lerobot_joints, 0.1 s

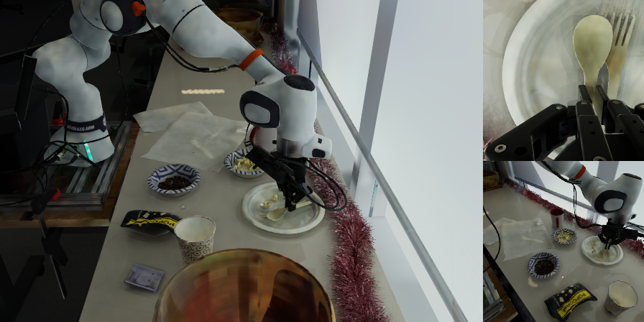R joints -30 45 -2 -84 1 129 -63, 617 -379 36, 0 0 -100, -53 85 0, 11. Camera 463 -1282 738, 2 85 -53, 100 -3 0
{"j1.pos": -30.1, "j2.pos": 44.6, "j3.pos": -2.1, "j4.pos": -84.1, "j5.pos": 1.5, "j6.pos": 129.0, "j7.pos": -63.3, "grip.pos": 13}

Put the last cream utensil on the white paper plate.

{"j1.pos": -30.1, "j2.pos": 46.9, "j3.pos": -2.5, "j4.pos": -81.1, "j5.pos": 1.7, "j6.pos": 128.1, "j7.pos": -62.1, "grip.pos": 0}
